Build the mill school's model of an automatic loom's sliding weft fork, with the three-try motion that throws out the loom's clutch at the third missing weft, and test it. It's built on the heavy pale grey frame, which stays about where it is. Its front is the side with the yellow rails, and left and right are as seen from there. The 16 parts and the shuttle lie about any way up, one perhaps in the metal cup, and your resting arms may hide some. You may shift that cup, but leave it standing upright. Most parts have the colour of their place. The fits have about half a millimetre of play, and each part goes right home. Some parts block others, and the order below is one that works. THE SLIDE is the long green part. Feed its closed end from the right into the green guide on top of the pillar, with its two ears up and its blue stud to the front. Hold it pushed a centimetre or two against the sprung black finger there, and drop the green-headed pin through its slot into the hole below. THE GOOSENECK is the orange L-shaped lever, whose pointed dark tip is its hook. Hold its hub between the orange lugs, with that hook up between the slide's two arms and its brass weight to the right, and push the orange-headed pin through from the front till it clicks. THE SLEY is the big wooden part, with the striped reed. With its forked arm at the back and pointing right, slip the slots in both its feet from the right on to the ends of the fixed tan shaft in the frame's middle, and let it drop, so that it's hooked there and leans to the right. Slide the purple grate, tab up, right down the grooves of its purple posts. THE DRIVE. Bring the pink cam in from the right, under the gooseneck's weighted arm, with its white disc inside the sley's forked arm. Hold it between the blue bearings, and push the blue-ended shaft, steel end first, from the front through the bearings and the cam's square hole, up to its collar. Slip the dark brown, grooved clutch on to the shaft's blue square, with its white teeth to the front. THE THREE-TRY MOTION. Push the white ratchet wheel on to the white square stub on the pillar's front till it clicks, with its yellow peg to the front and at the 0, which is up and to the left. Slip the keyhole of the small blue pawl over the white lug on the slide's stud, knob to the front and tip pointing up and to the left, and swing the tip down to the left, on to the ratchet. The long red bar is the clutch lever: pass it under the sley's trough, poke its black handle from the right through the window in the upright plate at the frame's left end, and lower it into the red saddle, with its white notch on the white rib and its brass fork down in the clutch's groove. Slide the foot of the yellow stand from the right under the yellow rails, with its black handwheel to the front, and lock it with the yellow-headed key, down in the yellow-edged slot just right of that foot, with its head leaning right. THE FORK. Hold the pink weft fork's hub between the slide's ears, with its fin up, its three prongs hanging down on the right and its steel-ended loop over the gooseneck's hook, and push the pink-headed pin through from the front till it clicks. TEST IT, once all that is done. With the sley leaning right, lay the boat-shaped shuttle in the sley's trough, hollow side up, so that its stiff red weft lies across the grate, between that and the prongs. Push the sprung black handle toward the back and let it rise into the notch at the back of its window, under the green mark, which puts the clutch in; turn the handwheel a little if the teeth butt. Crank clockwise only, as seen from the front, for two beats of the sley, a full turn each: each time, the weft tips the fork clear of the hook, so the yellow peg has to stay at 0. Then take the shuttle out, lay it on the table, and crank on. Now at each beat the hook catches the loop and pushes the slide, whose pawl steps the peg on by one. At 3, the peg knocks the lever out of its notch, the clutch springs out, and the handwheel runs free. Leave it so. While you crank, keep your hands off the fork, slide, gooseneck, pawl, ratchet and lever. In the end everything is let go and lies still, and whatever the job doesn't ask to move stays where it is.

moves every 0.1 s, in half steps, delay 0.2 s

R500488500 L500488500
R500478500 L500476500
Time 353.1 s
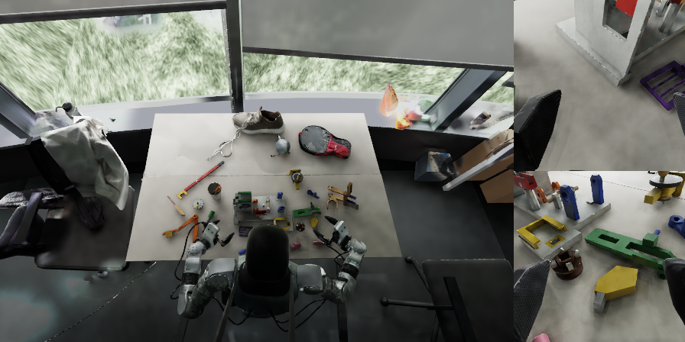C563 R574774329429526565569509572082e581751262 L474778325564538567574492434082e450750250

R505454506502504496500 L514446503498504504500
R511436513503508490500 L531424507498508504500
R514442519505512484500 L549422510497512506500
R516458523506514481500 L557434511493514509500
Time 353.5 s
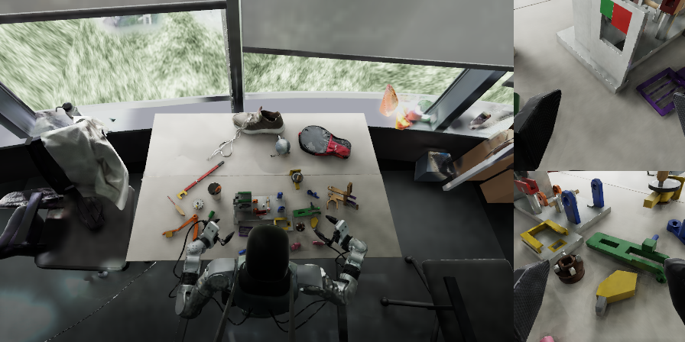C563 R574768329431528566571508570082e582750260 L476771326564541565573494432082e447749252

R518470524506516479500 L563444510493516511500
R522474526506518477500 L565454506489516511472
R526478526506520473500 L567462506487516511472
R524480522504516478500e512480495 L556474501487514511484e481482604
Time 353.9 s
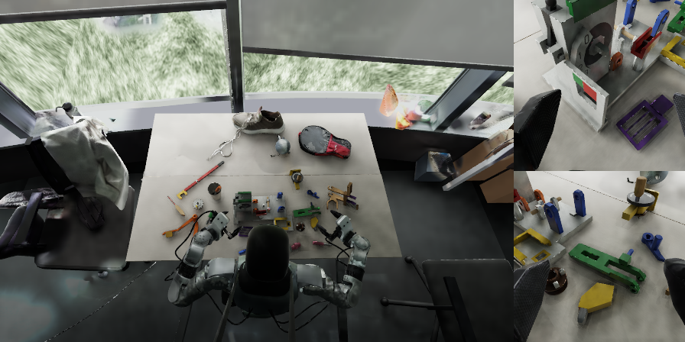C563 R577762333441534573577497564082e584746258 L487758330567545559567498425070e441747264

R524480522504518476500e514480497 L556488497483516514500e488470608
R524478526506520473500 L564490500483518514500
R518482520504516480500 L553492503487514509500
R522482520504516478500 L552508499483516514500
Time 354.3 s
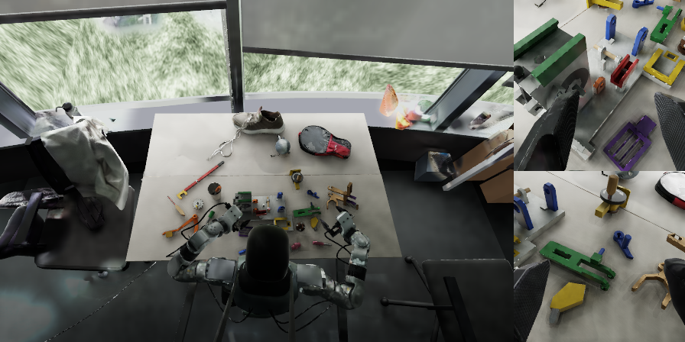C563 R581760337454540580582484555082e586743258 L499751333569551552559502419054e440744284

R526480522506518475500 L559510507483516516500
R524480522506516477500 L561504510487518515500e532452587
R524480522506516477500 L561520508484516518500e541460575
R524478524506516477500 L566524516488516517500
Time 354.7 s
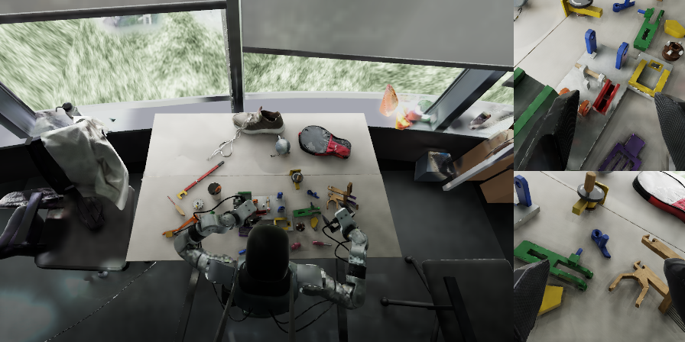C563 R584757341467543584584473547082e587742258 L510750334570559540549503413054e445739302

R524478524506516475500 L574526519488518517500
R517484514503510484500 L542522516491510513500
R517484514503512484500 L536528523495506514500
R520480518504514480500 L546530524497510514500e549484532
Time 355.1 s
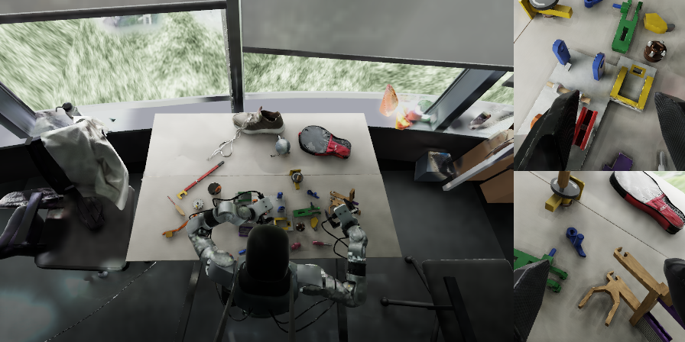C563 R587755344479545587584463540082e588741260 L522754335568568527538499407054e455735313

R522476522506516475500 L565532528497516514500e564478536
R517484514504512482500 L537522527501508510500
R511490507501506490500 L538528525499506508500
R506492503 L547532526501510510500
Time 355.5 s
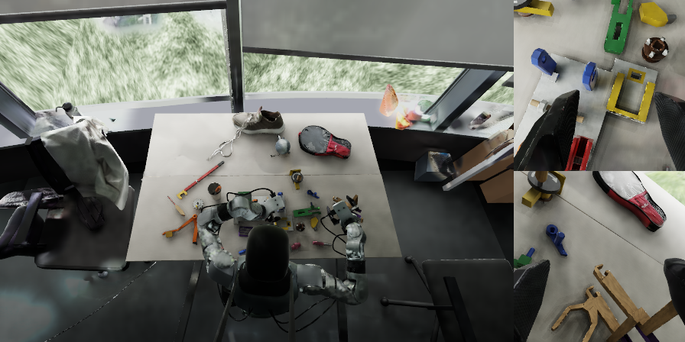C563 R590752347490545589582453533082e589739261 L531761337564574518529498404054e465733318

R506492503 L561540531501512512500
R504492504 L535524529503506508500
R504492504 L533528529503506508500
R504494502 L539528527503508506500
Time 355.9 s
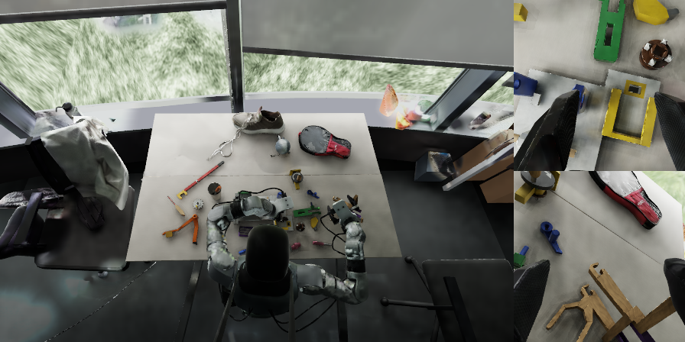C563 R590752347491545589582453533082e589739262 L539769339561579512523497403054e473733320

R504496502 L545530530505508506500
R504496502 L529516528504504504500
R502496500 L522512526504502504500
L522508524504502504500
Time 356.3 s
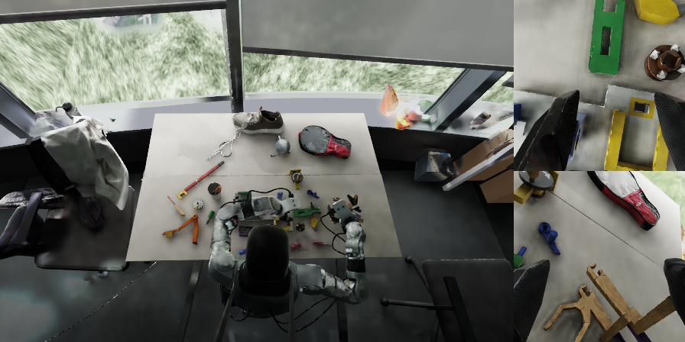C563 R590752347492545589581452532082e589739262 L546776341558581507518496402054e481732321

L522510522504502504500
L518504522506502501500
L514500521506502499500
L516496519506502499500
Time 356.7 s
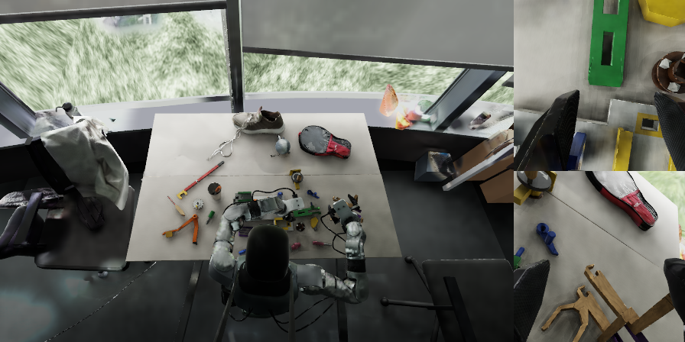C563 R591751347492545589581451532082e589739262 L549780342556583505516496401054e486732320

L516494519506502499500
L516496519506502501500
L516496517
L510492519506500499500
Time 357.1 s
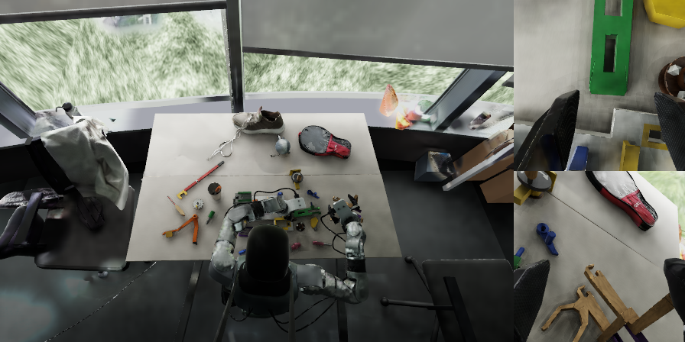C563 R591751347492545589581451532082e589739262 L550782342556583504514495401054e489733320

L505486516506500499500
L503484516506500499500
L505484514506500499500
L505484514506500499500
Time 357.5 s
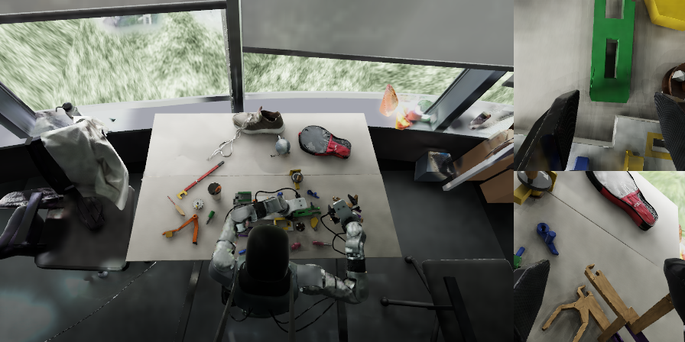C563 R590751347492545589581451532082e589739262 L551783343555583504514495401054e491733319

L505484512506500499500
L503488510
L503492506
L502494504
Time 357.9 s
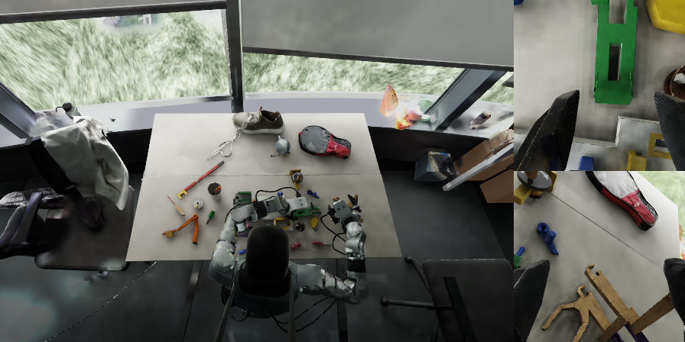C563 R590751347492545589581451532082e589739262 L552782344555583505513497401054e491732319

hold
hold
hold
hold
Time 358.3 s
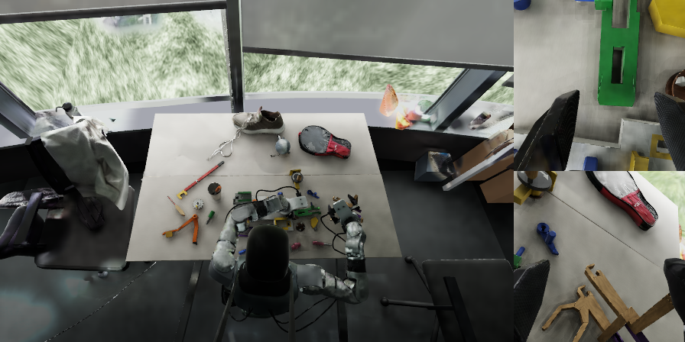C563 R590751347492545589581451532082e589739262 L552781344556583506514498401054e492731319

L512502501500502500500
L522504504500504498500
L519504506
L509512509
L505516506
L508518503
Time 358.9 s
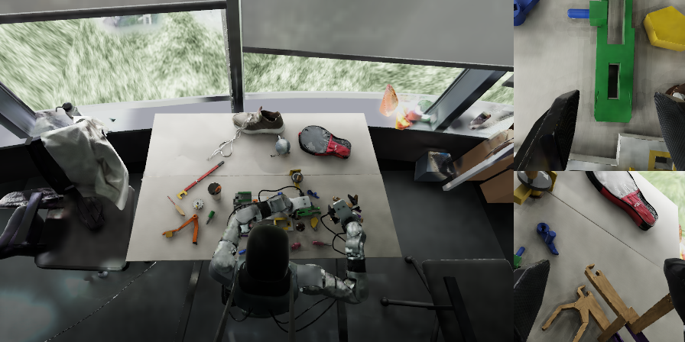C563 R590751347492545589581451532082e589739262 L555781345557582505513497401054e496731318

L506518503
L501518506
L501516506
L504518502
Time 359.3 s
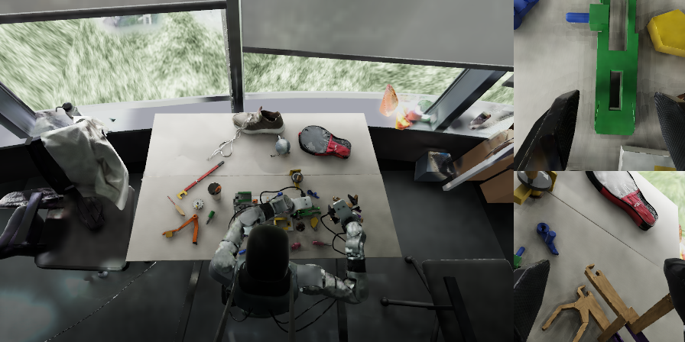C563 R590751347492545589581451532082e589739262 L558783345557582505512498401054e499732316

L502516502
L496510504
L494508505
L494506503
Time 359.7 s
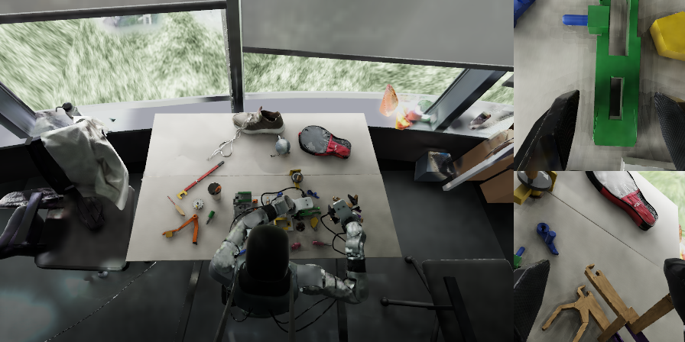C563 R590751347492545589581451532082e589739262 L559785345557582505513497401054e502732314

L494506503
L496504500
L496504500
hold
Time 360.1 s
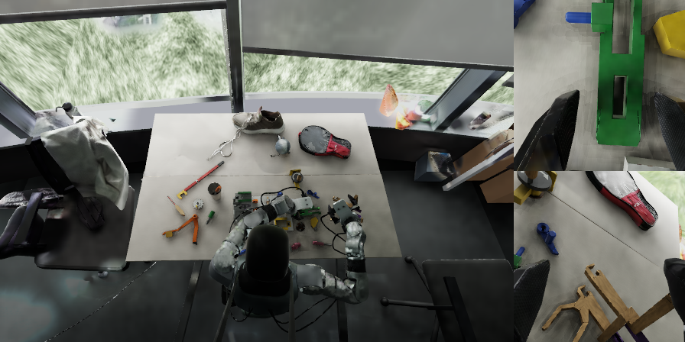C563 R590751347492545589581451532082e589739262 L558785345557582505512498401054e502732314

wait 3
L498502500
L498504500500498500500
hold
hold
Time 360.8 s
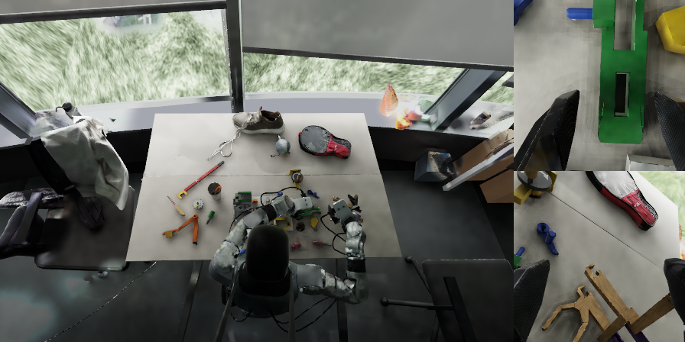C563 R590751347492545589581451532082e589739262 L558786345557582505512498401054e502732314

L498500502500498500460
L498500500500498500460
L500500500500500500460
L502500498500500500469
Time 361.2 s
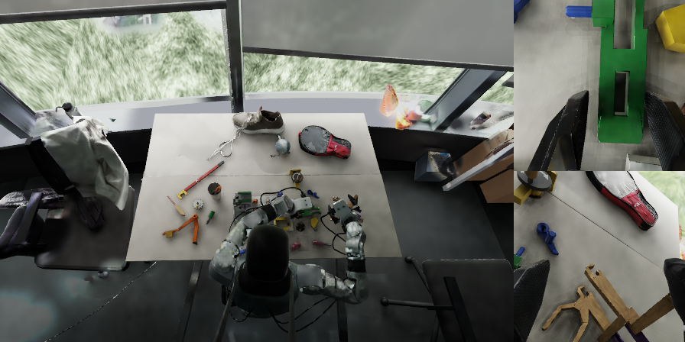C563 R591751347492545589581451532082e589739262 L558786346557582506512499401032e502733314

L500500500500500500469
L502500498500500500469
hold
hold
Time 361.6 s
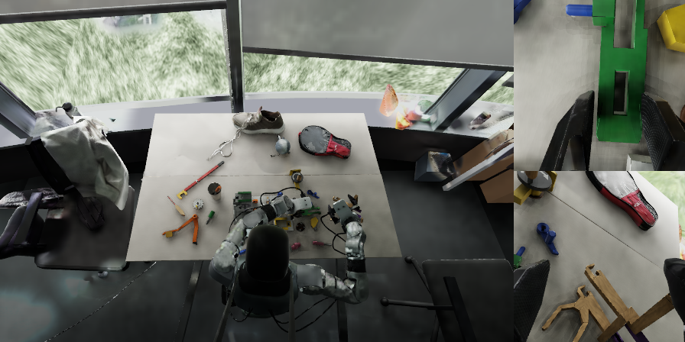C563 R591751347492545589581451532082e589739262 L558786346557582506512499401032e501733315

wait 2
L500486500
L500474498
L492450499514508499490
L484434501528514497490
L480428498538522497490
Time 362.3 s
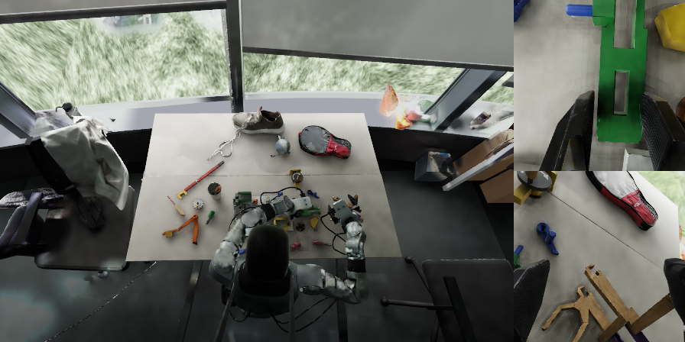C563 R591751347492545589581451532082e589739262 L556783346556583508513500401032e497731317

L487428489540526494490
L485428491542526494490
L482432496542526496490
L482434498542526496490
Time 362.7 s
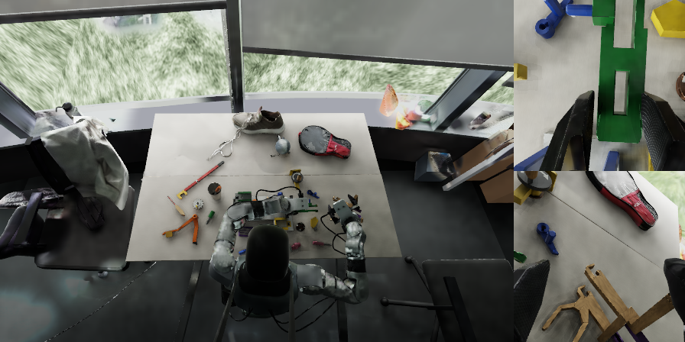C563 R591751347492545589581451532082e589739262 L551773346558580519501522402032e486728321

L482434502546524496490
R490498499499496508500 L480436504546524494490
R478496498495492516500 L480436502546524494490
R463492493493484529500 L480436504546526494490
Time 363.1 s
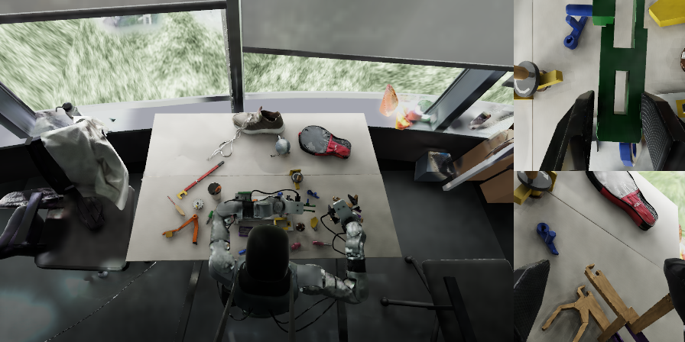C563 R590751347491545589582452532082e590739262 L546764345561574528487544411032e476723323

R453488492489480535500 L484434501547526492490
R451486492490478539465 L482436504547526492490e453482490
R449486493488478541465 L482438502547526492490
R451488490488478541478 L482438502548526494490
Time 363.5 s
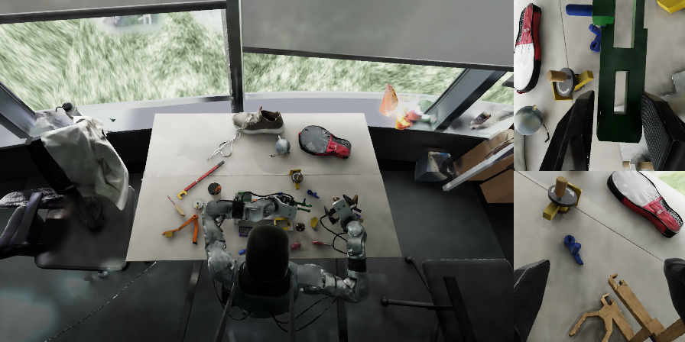C563 R583750346473547584585470544069e590739263 L540756345566566537477564427032e467719322

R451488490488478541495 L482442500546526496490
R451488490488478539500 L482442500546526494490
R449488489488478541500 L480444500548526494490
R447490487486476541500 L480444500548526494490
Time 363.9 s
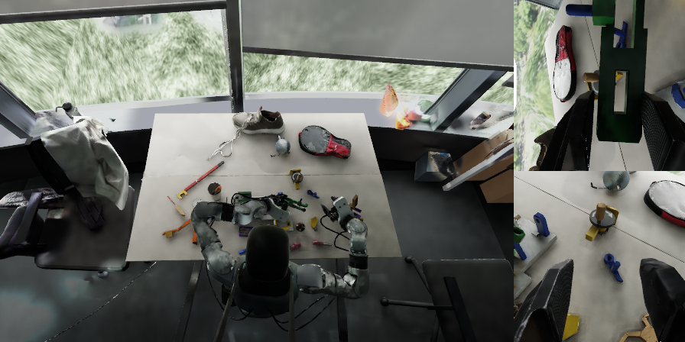C563 R575748345453542577583493555047e590739266 L535748345572555542469580448032e459716318

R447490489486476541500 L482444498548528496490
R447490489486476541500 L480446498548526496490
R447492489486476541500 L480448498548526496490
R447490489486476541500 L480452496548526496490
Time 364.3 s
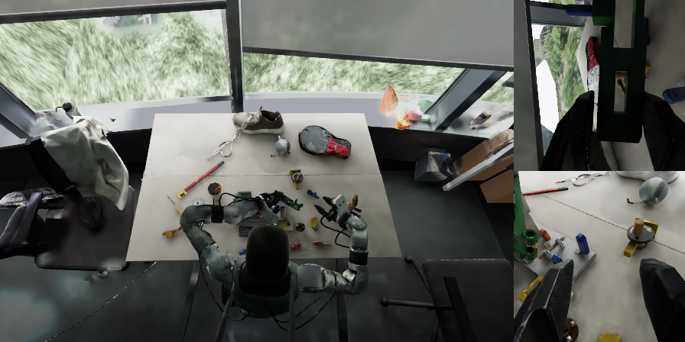C563 R566746343434535566574515566047e590740270 L529741345579543544466590475032e451713313

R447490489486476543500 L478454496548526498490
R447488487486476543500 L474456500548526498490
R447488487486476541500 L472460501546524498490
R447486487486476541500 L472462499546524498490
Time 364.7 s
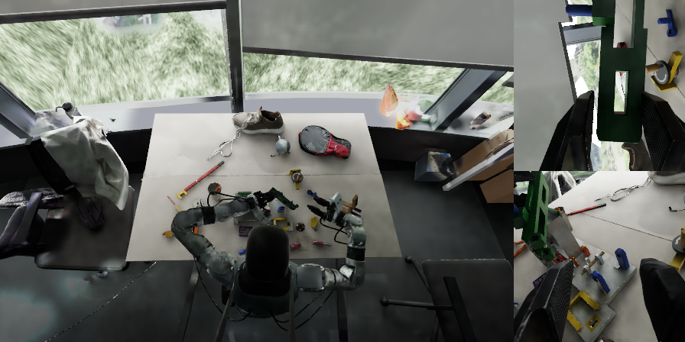C563 R557744342419521555558537572047e588742274 L525735344587530540466594504032e446711308

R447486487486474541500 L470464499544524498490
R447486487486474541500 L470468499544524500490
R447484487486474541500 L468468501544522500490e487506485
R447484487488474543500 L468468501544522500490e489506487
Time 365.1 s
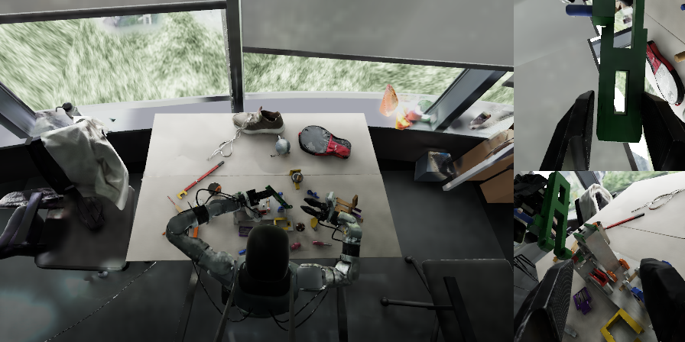C563 R550742340410507544541552575047e586745277 L520730344592519534470591529032e443710305

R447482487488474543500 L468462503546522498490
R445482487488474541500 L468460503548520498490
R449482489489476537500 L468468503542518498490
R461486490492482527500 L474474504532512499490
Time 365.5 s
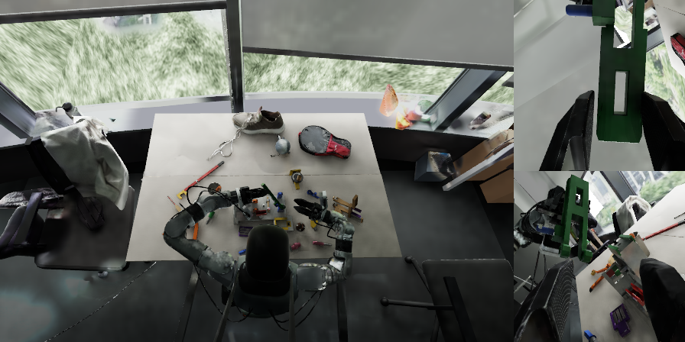C563 R540740338406484530513566574047e581749281 L514726343597510523478579557032e441710302

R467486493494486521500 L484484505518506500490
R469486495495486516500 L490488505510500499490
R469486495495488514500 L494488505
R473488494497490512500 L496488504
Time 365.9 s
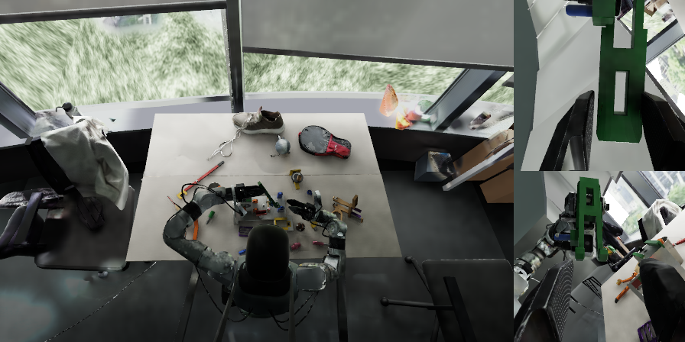C563 R534738337407473524499569572047e578752283 L512724343598508518482572567032e441710302

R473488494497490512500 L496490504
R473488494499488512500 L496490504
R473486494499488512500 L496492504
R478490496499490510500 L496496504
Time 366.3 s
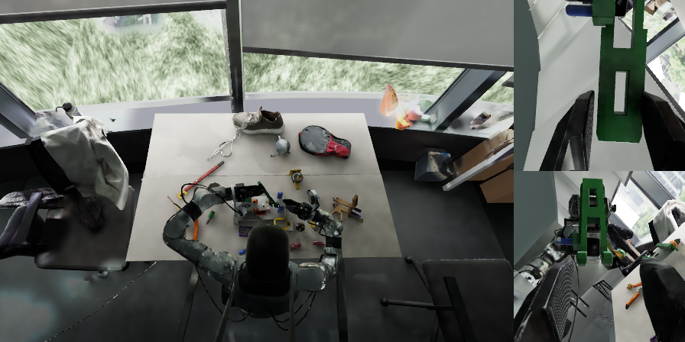C563 R531737337408468522493571570047e576753284 L511723344598507519482571568032e441710302

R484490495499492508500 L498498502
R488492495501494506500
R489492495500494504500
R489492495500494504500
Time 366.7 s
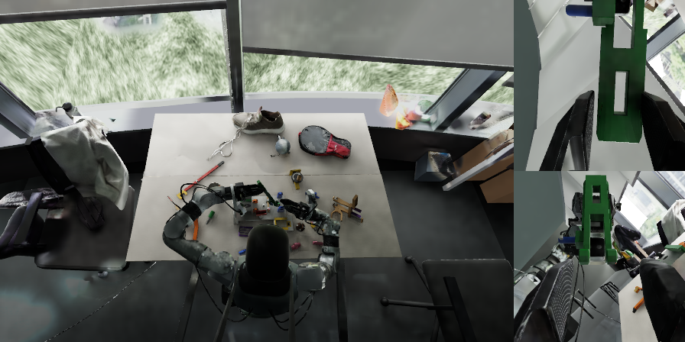C563 R530737337408466521489571570047e575754285 L511723344598506520481570569032e441710302

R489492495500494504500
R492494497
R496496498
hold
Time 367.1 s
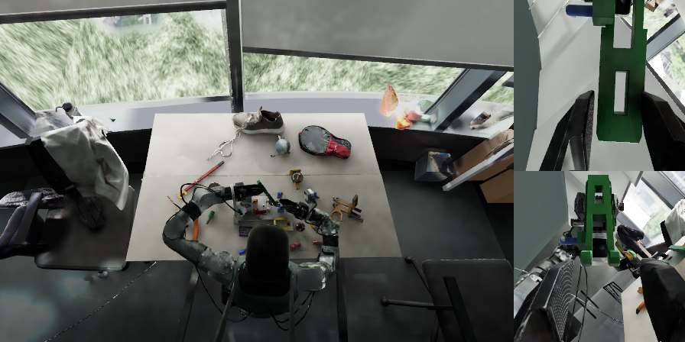C563 R529736337409464519487571569047e574754285 L511723344598506520482570569032e441710302

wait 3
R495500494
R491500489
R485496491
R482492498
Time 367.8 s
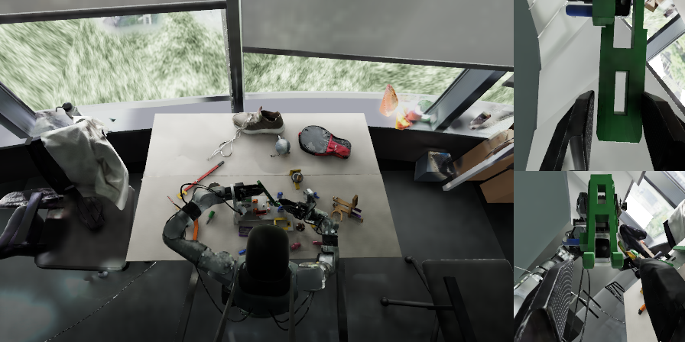C563 R528736336409464518486571569047e574754286 L511723344598507520482570569032e441710302

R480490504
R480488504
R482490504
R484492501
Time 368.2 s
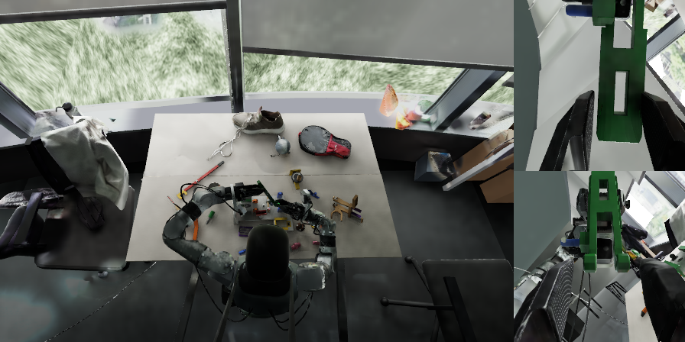C563 R524734336409464518486571569047e572755286 L511723344598507520482570569032e441710302

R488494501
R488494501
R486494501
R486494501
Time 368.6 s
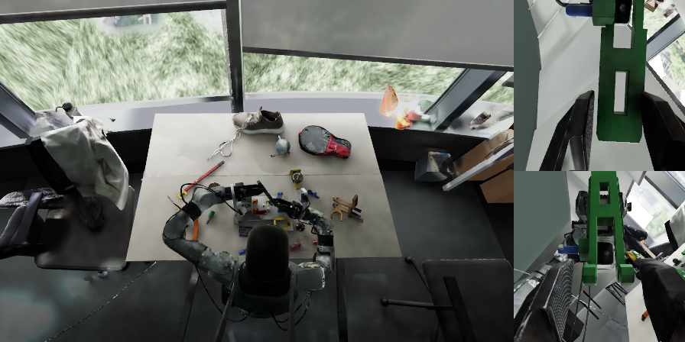C563 R522733337409464519486571569047e571756287 L511723344598507520482570569032e441710302

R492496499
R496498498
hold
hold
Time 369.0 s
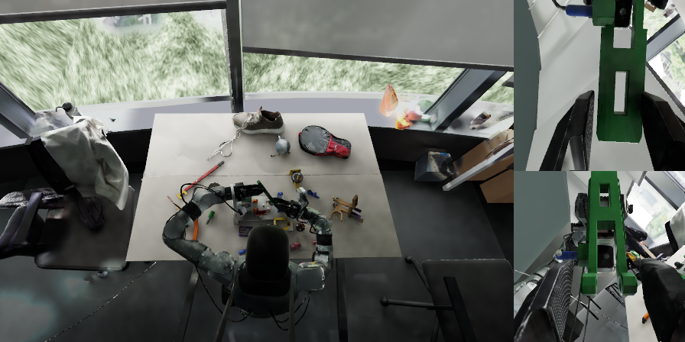C563 R520733337409464519486571569047e570756287 L511723344598507520482570569032e441710302

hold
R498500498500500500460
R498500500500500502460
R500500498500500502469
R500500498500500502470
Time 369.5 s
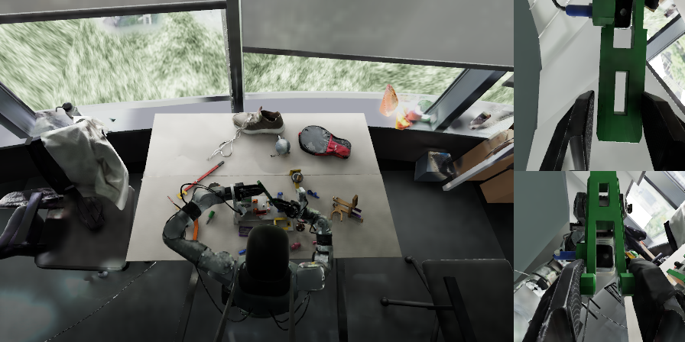C563 R520733337409464519487571569032e570756287 L511723344598506519482570569032e441710302

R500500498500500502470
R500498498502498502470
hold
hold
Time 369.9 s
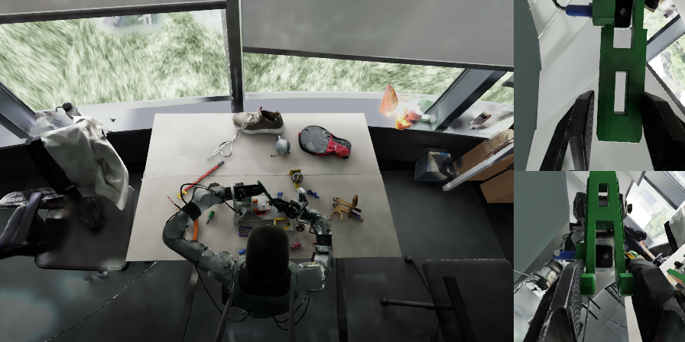C563 R520733337409464519486571569032e570756287 L511723344598507519482570569032e441710302

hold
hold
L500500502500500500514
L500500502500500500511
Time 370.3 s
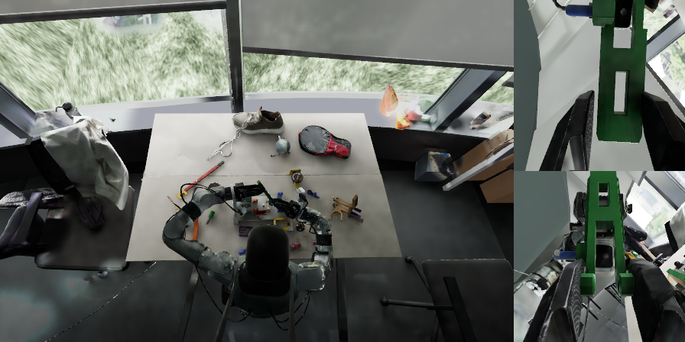C563 R520733337409464519486571569032e570756287 L511723344598507519482570569032e441710302

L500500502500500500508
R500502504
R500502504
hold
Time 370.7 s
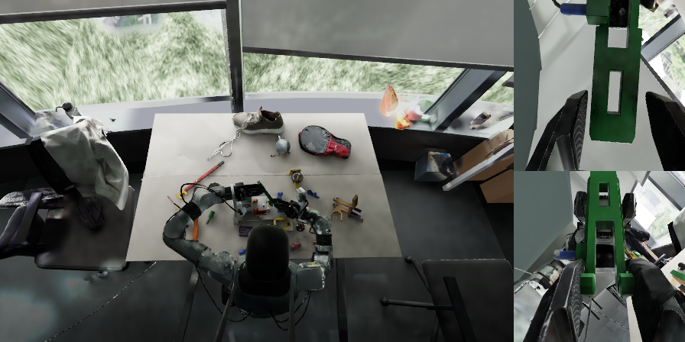C563 R520732336409463517485570570032e570756287 L511723344598506519482570569041e441710302

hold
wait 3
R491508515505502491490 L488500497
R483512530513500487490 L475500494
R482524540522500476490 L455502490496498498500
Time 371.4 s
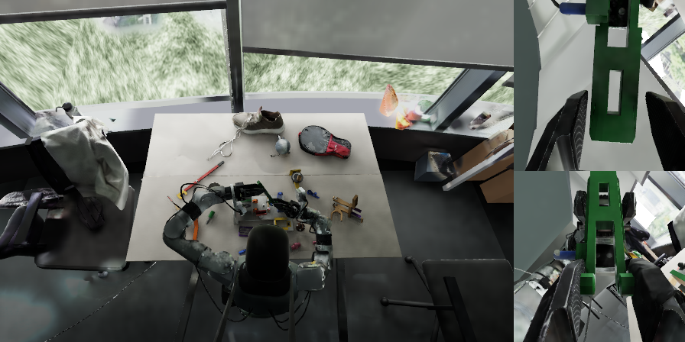C563 R520732337408463517485570570032e570755289 L511723344598506520482570569041e440710301

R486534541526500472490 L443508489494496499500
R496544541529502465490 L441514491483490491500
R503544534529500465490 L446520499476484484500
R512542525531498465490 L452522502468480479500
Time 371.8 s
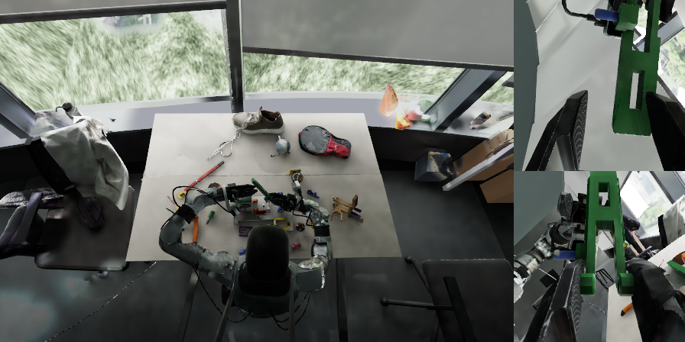C563 R517736344404475510493560580032e570751296 L502723343597505523480573566042e438709296

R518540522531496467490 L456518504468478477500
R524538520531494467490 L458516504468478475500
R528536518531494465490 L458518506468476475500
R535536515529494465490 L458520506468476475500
